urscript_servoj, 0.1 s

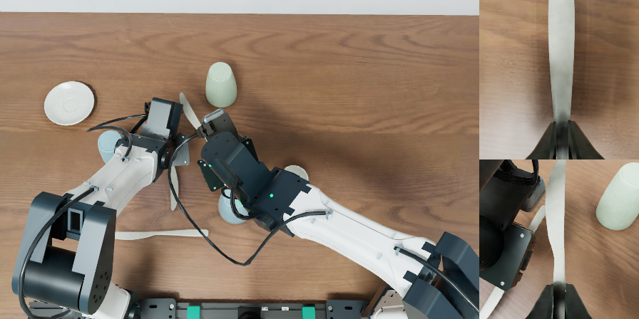R joints 53 93 62 -11 16 15, 314 77 167, 65 40 -65, 50 -87 -3, 10. L joints -15 98 52 -21 -6 -18, 356 183 38, 39 2 -92, 8 -100 2, 10. Camera 28 35 899, 34 -1 -94, 0 -100 1
servoj([0.9166, 1.6185, 1.0783, -0.1844, 0.2721, 0.2700]) # right
rq_move(227) # right
servoj([-0.2622, 1.7147, 0.9070, -0.3720, -0.1062, -0.3104]) # left
rq_move(228) # left

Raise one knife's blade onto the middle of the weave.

rq_move(255) # right
servoj([-0.2639, 1.6574, 0.9230, -0.3862, -0.1155, -0.3181]) # left
rq_move(255) # left
